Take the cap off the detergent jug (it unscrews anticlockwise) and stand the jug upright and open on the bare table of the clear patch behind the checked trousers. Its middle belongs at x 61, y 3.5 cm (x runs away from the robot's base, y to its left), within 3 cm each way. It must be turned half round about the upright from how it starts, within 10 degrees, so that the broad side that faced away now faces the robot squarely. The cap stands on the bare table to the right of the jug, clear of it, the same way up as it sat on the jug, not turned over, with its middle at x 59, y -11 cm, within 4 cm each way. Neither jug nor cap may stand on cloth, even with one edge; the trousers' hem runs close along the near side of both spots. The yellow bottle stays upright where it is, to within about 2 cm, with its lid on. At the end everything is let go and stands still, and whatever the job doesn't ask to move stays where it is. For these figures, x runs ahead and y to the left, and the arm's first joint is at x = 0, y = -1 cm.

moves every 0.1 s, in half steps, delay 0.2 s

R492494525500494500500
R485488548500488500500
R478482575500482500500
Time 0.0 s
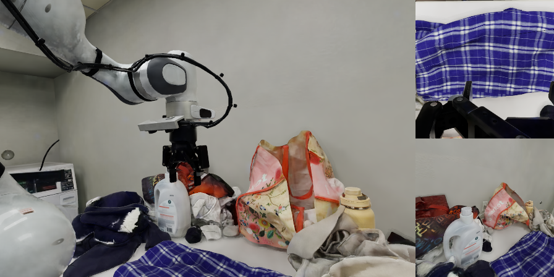C501 R483535401497600498421499562088e413452306

R476476596502478501500
R478478595502478501500
R479478599501478503500
R478480601501478503500
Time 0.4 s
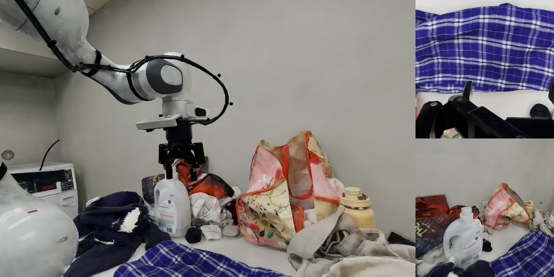C501 R479533409499600498417500555088e416451309

R476478605502476505500
R482484581502482505500
R483484584502480505500
R479484587502480505500
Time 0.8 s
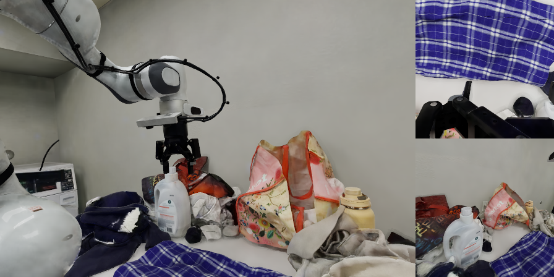C501 R476531421500600498411501546088e420449316

R475480598503476503500
R479484578501482503500
R479486582500482504500
R479486587500480504500
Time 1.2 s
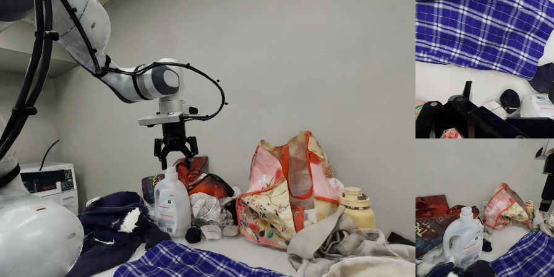C501 R473529432500600498408501538088e424448323

R476484596500476504500
R481486577500482504500
R480488580498480504500
R479488582498478504500
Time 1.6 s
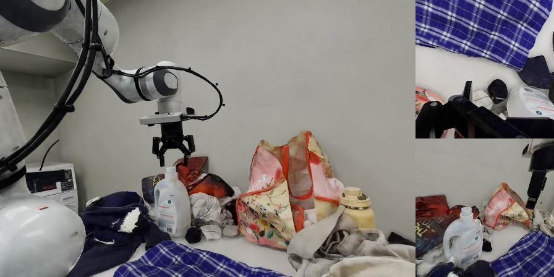C501 R470528443500600499405500530088e428448331

R475486591499476502500
R482488570497482501500
R483488573496480500500
R483488577496478500500
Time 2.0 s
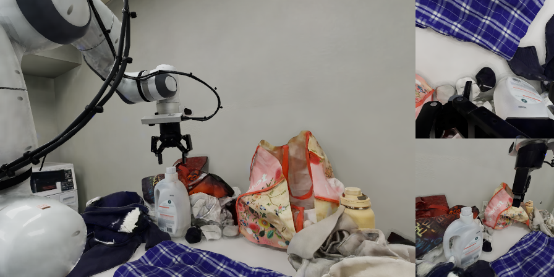C501 R466527455499600501402499521088e431449339

R481488589496476500500
R486490570496482500500
R487492575496480500500
R487494579496478498500
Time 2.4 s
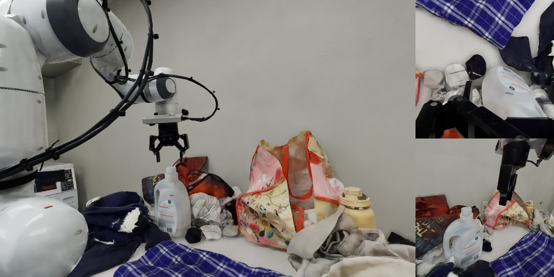C501 R462526466499600501401499512088e434450348

R482492590496476498500
R486492570496482498500
R486494572496482498500
R489494569496480498500
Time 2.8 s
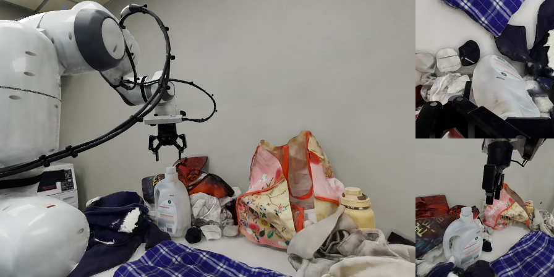C501 R459526476499600501400499503088e437453357

R490494567496480498500
R492494562496482498500
R493496553496486498500
R496494546496488498500
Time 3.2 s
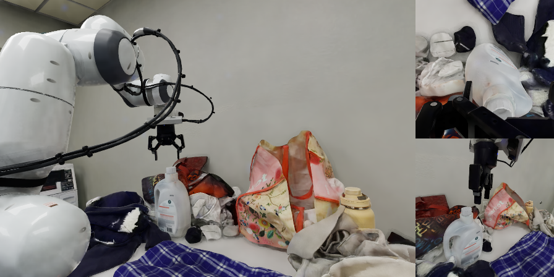C501 R456527486499600501400499495088e439457365

R497494538496490498500
R498494532496490498500
R498494527496490498500
R498494525496490498500
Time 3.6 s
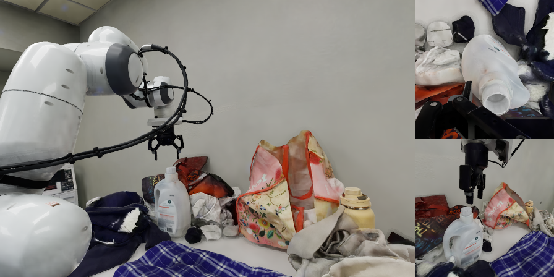C501 R455527492499600500400499491088e440461371

R499494523496492498500
R499494523496492498500
R500494515496494498500
R502494512498494499500
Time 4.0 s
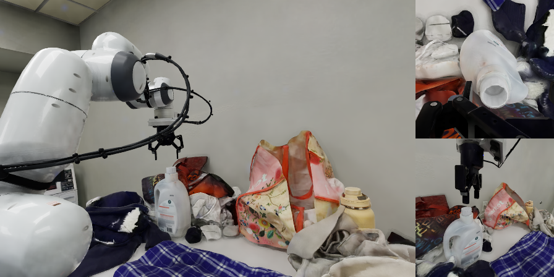C501 R454527495499600500401499488088e441464375

R504494506
R504492502
R504492502
R504494502
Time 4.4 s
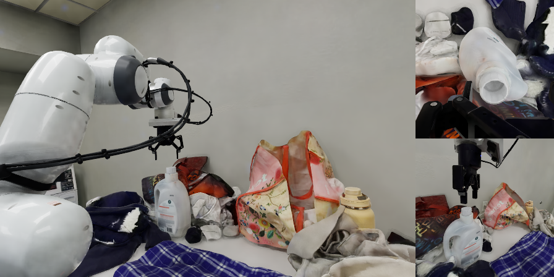C501 R453527497499600500401499487088e441465377

R504496502
hold
hold
hold
